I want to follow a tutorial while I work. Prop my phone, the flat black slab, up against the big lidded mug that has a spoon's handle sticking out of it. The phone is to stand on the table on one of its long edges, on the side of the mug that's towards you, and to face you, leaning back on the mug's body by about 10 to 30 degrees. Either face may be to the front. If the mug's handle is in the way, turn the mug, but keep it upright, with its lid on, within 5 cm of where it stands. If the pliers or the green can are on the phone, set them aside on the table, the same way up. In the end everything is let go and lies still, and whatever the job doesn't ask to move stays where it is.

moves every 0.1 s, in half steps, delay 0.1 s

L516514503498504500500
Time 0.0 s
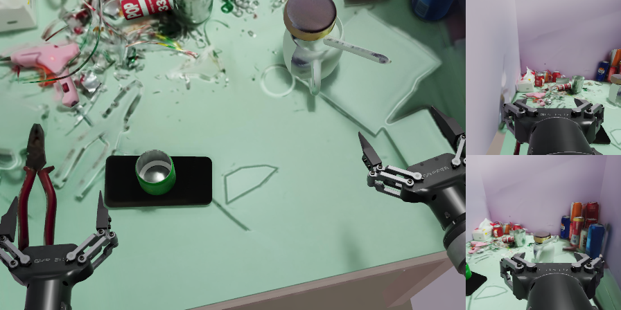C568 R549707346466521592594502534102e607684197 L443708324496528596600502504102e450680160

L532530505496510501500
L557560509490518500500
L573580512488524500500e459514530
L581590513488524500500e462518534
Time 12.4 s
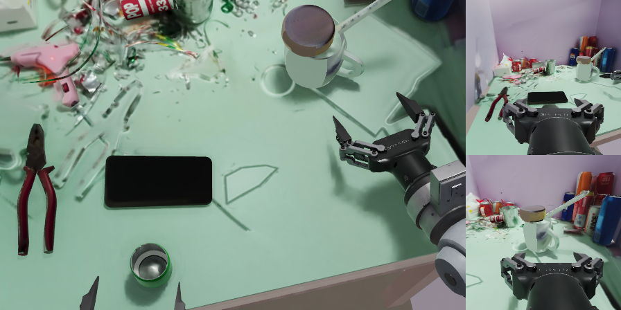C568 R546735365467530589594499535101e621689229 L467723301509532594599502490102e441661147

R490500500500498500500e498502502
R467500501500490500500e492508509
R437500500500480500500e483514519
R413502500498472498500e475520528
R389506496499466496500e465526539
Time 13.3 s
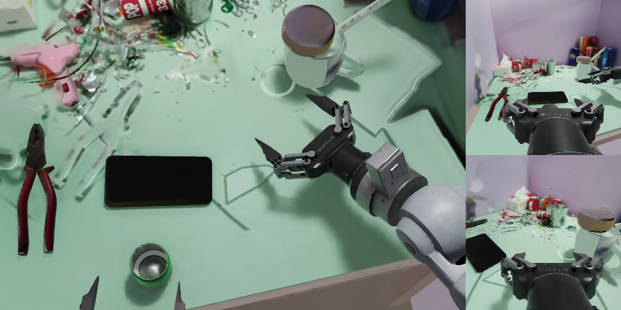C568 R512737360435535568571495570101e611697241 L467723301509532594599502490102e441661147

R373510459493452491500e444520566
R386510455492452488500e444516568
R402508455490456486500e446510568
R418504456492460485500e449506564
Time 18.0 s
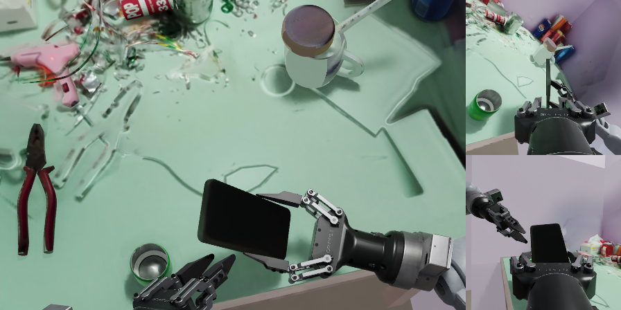C568 R504724316404486522523497597079e612694227 L495718303562544565571433478037e422673167

hold
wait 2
L507508509498500500494
L515514519498500500494
L522516528e475516542
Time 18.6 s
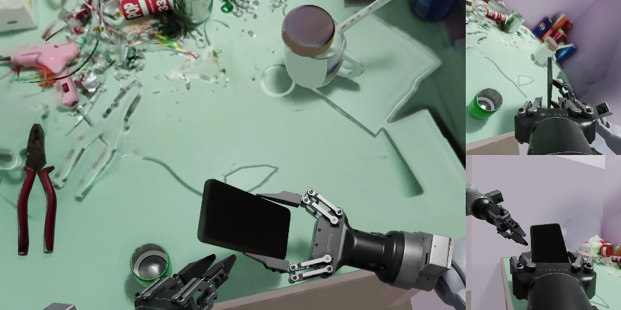C568 R504724316404485522523497597079e612694227 L496720304561545565571433479033e422674169

L524518528e466512549
L519518521
L519514519
L510506514500498500470e475500530
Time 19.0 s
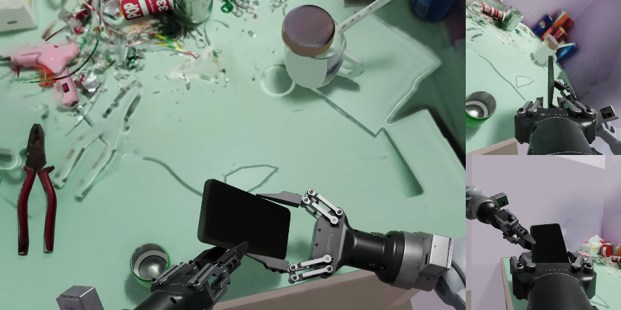C568 R504724316404485522523497597079e612694227 L500723309562545565571433479031e418677176

L503502505500500500470e461486526
L502500500500502502481
L500500502500500500492
L500500502500500500492
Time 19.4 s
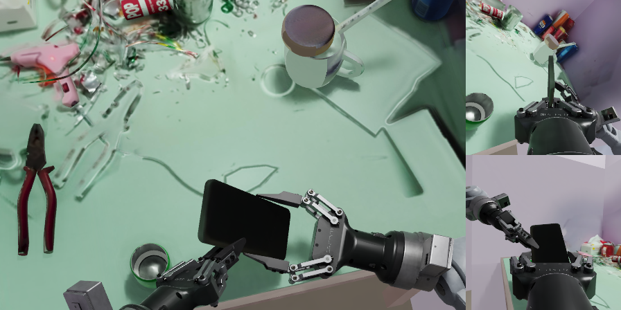C568 R504724316404485522523497597079e612694227 L501723310561545565571433479009e415677180

L500500502500500500492
R500500500500500500523
R500500500500500500523
R500500500500500500521
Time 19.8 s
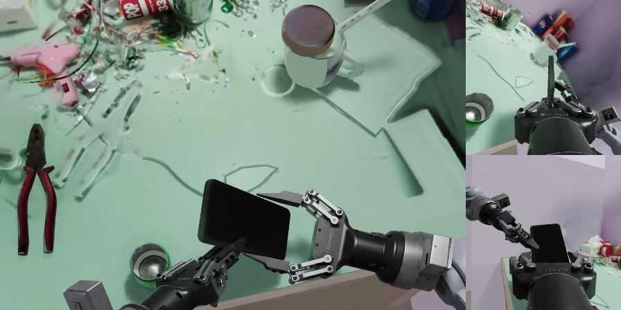C568 R504724316404485522523497597087e612694227 L501724310561545565571433480009e415677180

R502504500500500500507 L502492500e473486516
R523494496 L502492500e468482519
R544486491500502500500
R577478490500518498500e528464430 L508498512491496494492
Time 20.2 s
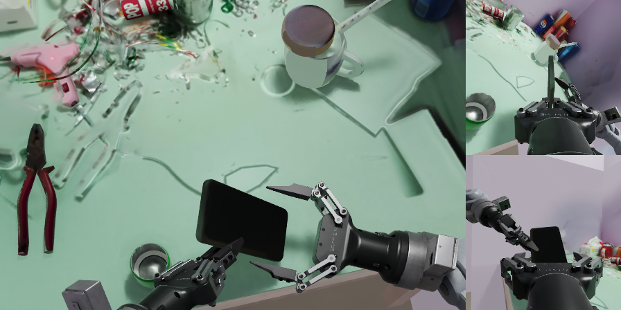C568 R507722316404484523524497597101e614693225 L501724310561545565571433480009e412676182

R595472489500534500500e520452392 L513502522483490491492
R611470488500546500500 L519502544472484487492e517544558
R615470491498552500500 L526508553458480483492e523556583
R591476491498542500500 L528508563456478483492
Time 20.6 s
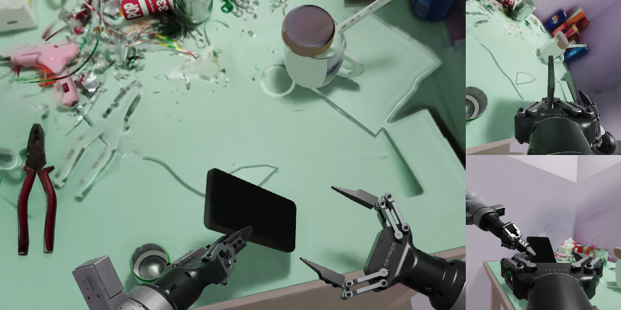C568 R526717315413484547548497588101e617684207 L504725316559552562566425499009e418683189

R560482490500530500500e461466418 L530512564455478480492
R531490497500514500500e463488453 L530514564453478480492e540546614
R511498498 L526516565452476482492e531532621
L524518565450476482492
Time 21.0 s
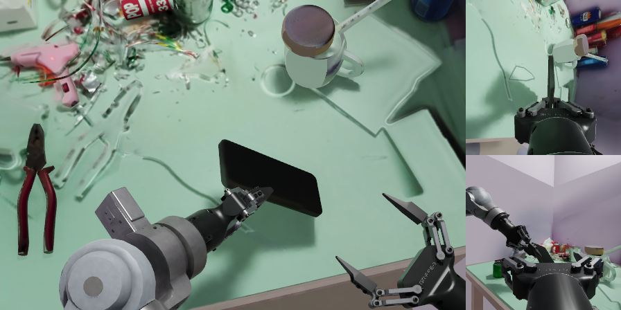C568 R537714313423485562563497578101e612677192 L512725329559562552551422535009e430696209

L530520562449476479492
L526522565448476481492
L523522567448476481492
L523522567448476481492e515480618
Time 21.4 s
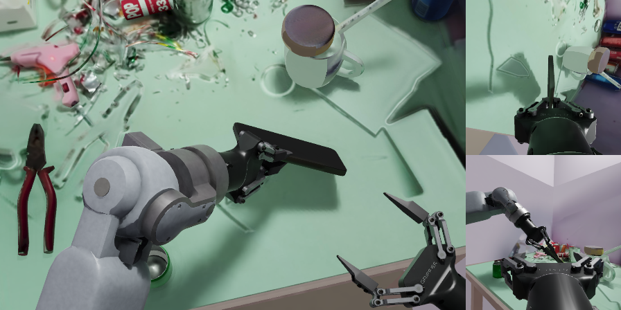C568 R537714313423485562563497578101e612677192 L520726342562568539531433567009e442700232

L525522567448476481492e503468616
Re489502494 L519528568448476485492
Re489502494 L526530565446476483492
L521526558450478484492e517456594
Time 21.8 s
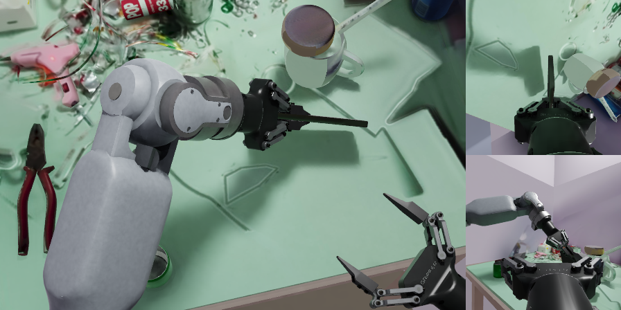C568 R537714313423485562563497578101e611677191 L528727357567570526509458590009e449696254

L511528555456480485492e500452585
L494540534472488495492
L490546511484494499492
L490532496492498501514
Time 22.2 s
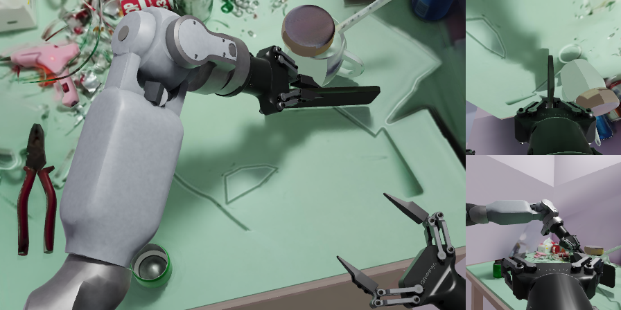C568 R537714313423485562563497578101e611677191 L532731367571568517496479598009e453689268

L488514498496498501511e473490506
L488506498498500502509e473490506
L478512496497500506500
L480510497
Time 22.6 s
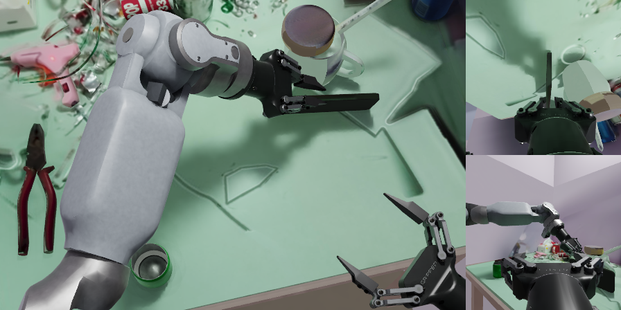C568 R537714313423485562563497578101e611677191 L534732367572567517496480598019e452689268

L480510497495498503500
L486508498
L494504497
L496502497
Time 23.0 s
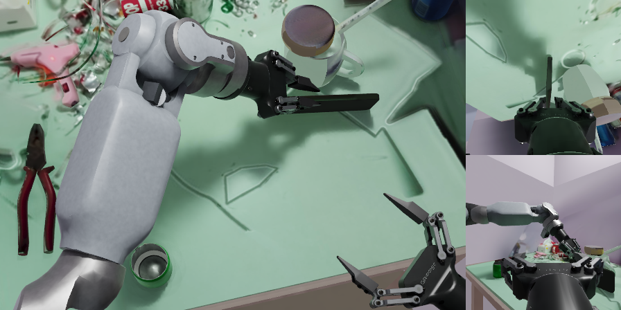C568 R537714313423485562563497578101e611677191 L532733367571569516496481598019e451688268

hold
hold
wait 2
L499498504508500499500
L499494508516500501500
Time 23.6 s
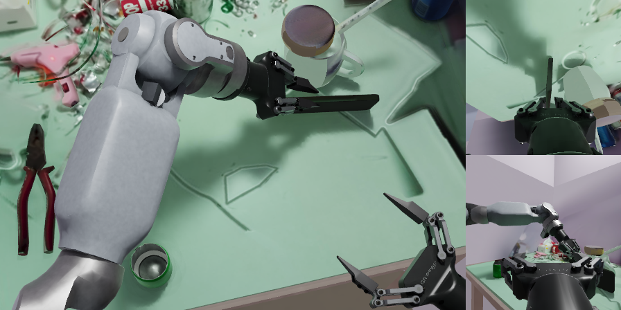C568 R537714313423485562563497578101e611677191 L531733367571569517496480598019e451689268

L500492512526500502500
L501486518536500502500
L501488516538500502500
L502490514536500502500
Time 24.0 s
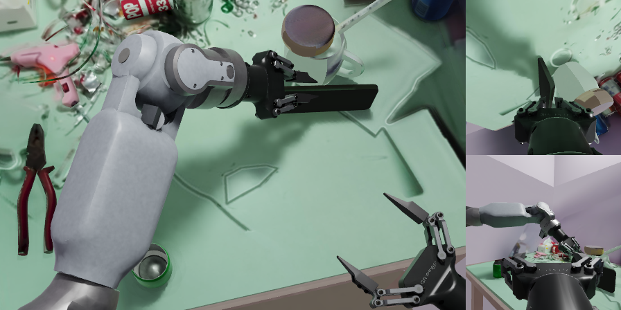C568 R537714313423485562563497578101e611677191 L531732370570565531496461592019e449692262

L504490515530502501500
L502494512526502502500
L500496512522500502500
L503498507518500501500e476500486
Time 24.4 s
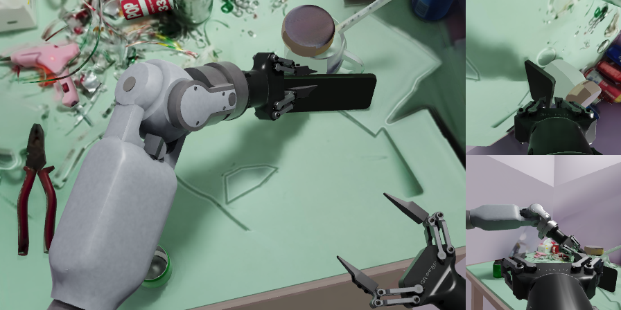C568 R537714313423485562563497578101e611677191 L530730373569559543497443582019e447694256

L502498502510500500500e479496494
hold
L502496502
hold
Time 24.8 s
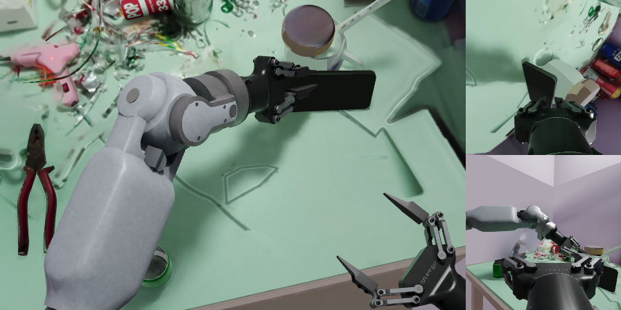C568 R537714313423485562563497578101e611677191 L531731374569556547497437578019e444694255

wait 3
L486484486
L472470473
L487452445504500501500
L513440423510500502500
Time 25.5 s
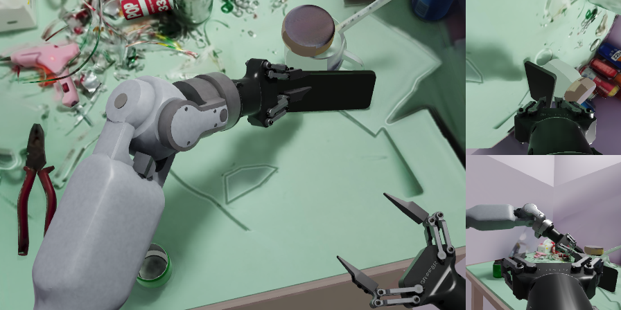C568 R537714313423485562563497578101e611677191 L527727370568555548497437578019e441695251

L531446424510502500540
L528456440508502499540
L515476470506500501540
L506490489502500500530
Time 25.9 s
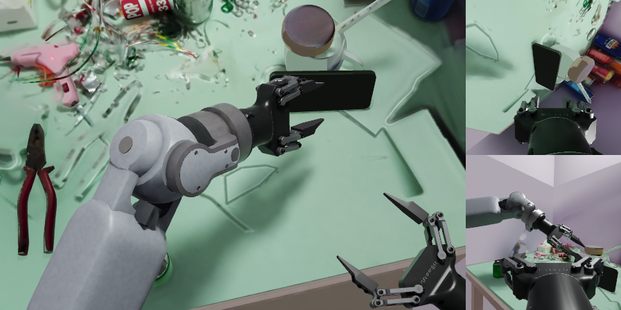C568 R537714313423485562563497578101e611677191 L531718357568553550497433574055e438697241

L500498500500500500519
L498500500500500500509
hold
hold
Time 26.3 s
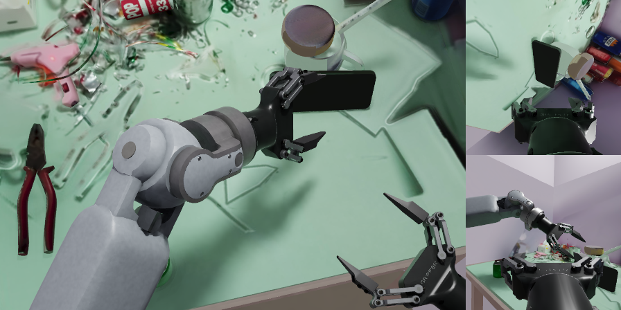C568 R537714313423485562563497578101e611677191 L532717357568553551497432574080e438697241

hold
hold
hold
hold
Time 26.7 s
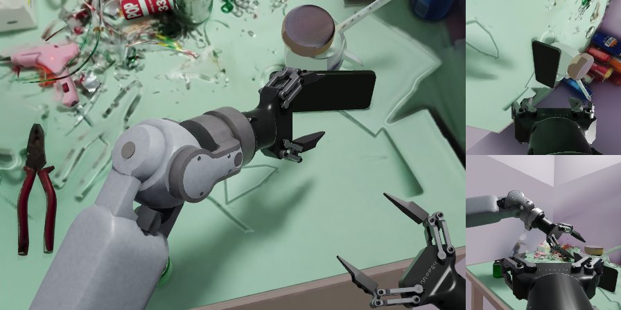C568 R537714313423485562563497578101e611677191 L532717357568553551497432574080e438697241

hold
hold
hold
hold
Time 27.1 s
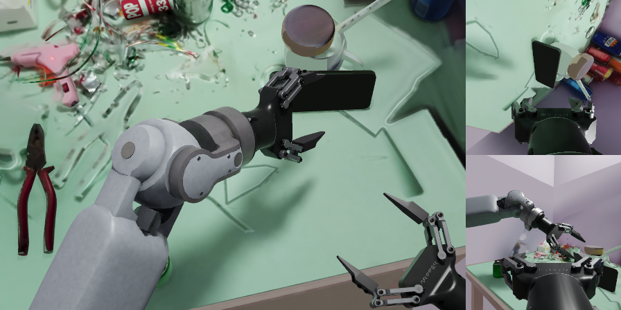C568 R537714313423485562563497578101e611677191 L532717357568553551497432574080e437697240

hold
hold
hold
hold
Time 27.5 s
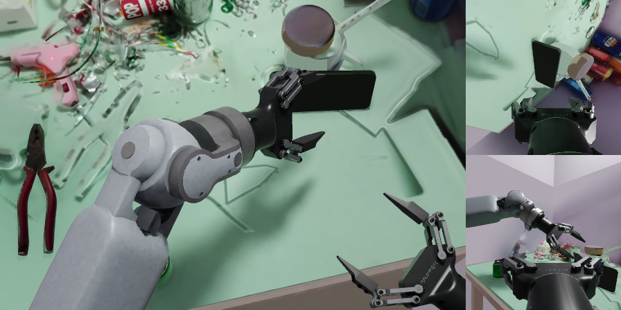C568 R537714313423485562563497578101e611677191 L531717357568553551497432574080e437697240

done
